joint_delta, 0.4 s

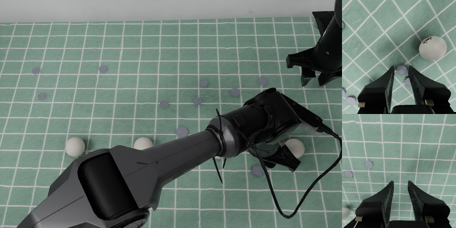R joints 3 119 -90 0 62 1, 423 -284 59, 5 0 -100, 1 -100 0, 32. L joints -60 142 -124 3 65 -21, 278 -161 18, 14 -10 -98, -64 -77 -2, 30. Camera 10 -13 689, 47 4 -88, 0 -100 -4

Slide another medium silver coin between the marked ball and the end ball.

R500500500500500500501 L541438561496500513499
